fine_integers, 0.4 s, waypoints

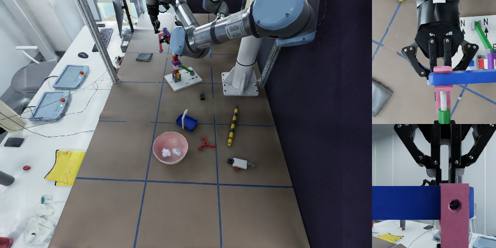R 596 -132 281, 87 49 1, 49 -87 1, 12. L 617 -120 360, 1 -1 -100, -48 88 -1, 13. Camera 360 1117 1016, 3 -58 -82, -100 -4 -2
59635,-13205,28127,-19243,-5088,-19527,1239,61738,-12031,36014,-7831,30391,-198,1339

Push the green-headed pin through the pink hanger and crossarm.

59618,-13189,28122,-19248,-5092,-19527,3,61288,-12202,35935,-7872,30391,-195,3
